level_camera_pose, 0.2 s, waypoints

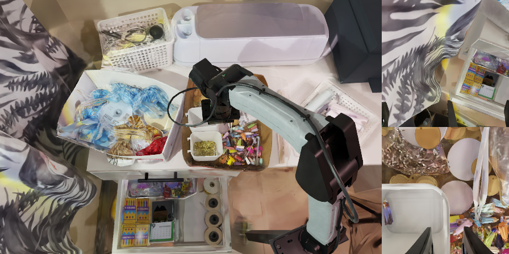R 85 688 319, 5 99 14, 100 -6 7, 27. L -392 459 -16, -18 88 44, 92 0 39, 98. Camera 776, 0 92 39, 100 0 0
R521672330505599514600494507027 L402615246482588544592500539098

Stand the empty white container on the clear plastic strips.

R521672331503599513600496507026
